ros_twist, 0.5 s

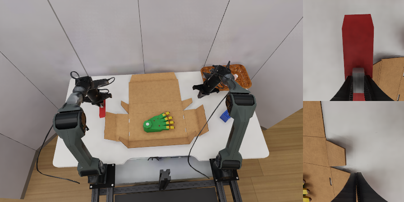R 403 -267 89, -6 34 -94, 2 -94 -34, 0. L 359 311 131, 2 -8 -100, 9 -99 8, 13. Camera -147 23 1051, 48 0 -88, -4 -100 -2

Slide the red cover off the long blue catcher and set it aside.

right_twist: {linear: {x: 0.000, y: -0.001, z: 0.000}, angular: {x: 0.00, y: 0.00, z: 0.00}}
right_gripper: {position: 0.000}
left_twist: {linear: {x: 0.013, y: 0.042, z: -0.108}, angular: {x: 0.08, y: 0.01, z: 0.01}}
left_gripper: {position: 0.000}
